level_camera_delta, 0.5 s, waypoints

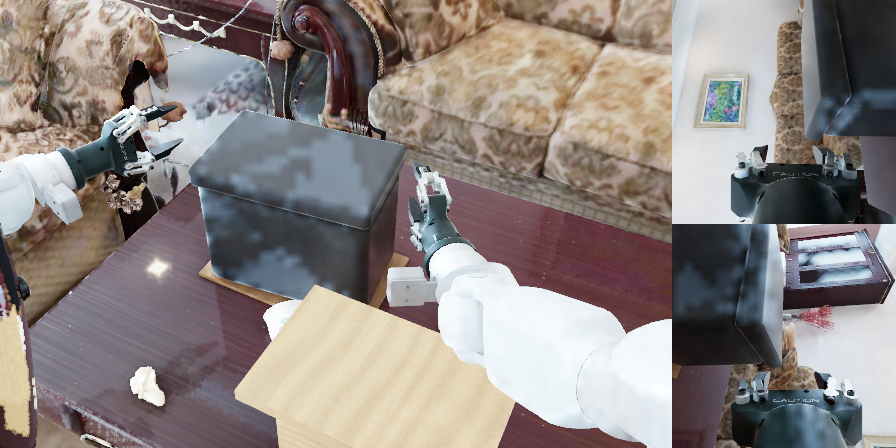R 116 638 810, -16 9 98, 4 -99 10, 63. L -264 637 962, 76 -1 64, 0 100 1, 64. Camera 937, 0 66 75, 100 0 0

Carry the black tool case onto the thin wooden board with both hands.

R502503499499501500501 L499503501499499501500
